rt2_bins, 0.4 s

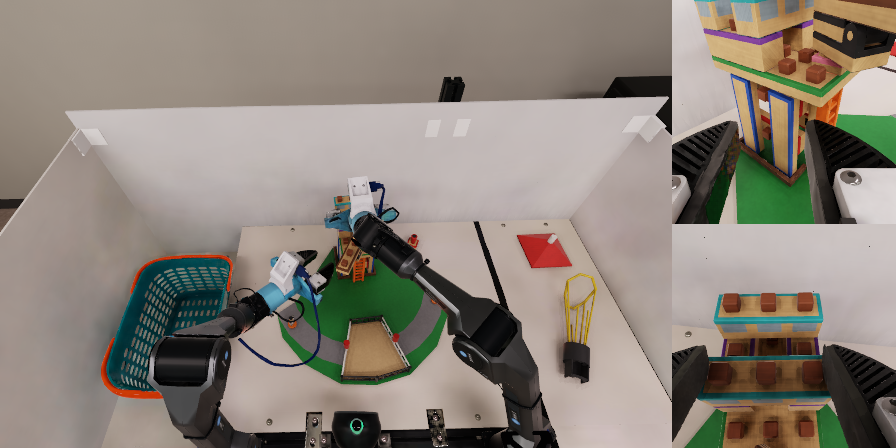R 500 20 232, 78 7 -62, 11 -99 3, 77. L 409 111 140, 70 -68 -23, -70 -71 0, 43. Camera -80 70 905, 63 0 -78, -2 -100 -1

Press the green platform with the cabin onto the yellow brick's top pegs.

0 121 126 125 132 118 130 154 128 128 128 128 128 128 136
